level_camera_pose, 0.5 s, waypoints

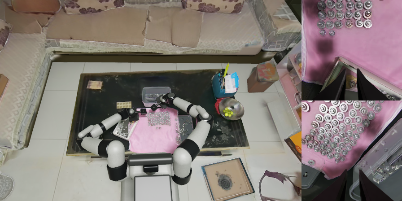R 104 1229 640, -2 100 6, -61 -6 79, 18. L -90 1273 554, 35 94 4, 10 1 -99, 16. Camera 1345, 1 87 49, 100 -1 0
R526807410498600506439494579018 L478818389535594504510501401016

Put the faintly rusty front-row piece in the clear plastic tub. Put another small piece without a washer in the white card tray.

R523820378500600502411499546020 L494823400534594504510500401017
